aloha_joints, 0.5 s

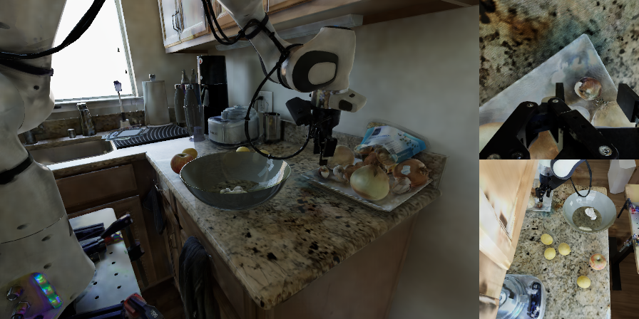R joints -21 30 15 -103 5 141 22, 685 -64 92, 15 15 -98, 55 81 21, 59. Camera 112 -474 348, 52 77 -36, 82 -57 -3
[-0.368, 0.527, 0.259, -1.803, 0.093, 2.459, 0.376, 0.67]

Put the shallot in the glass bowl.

[-0.342, 0.644, 0.242, -1.631, 0.074, 2.378, 0.384, 0.66]
